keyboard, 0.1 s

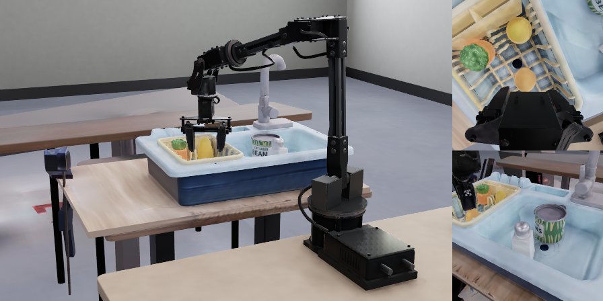R -40 347 1242, 1 100 -2, 100 -2 -9, 46. Camera 450, 0 28 96, 100 0 0

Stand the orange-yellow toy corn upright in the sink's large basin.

> x1
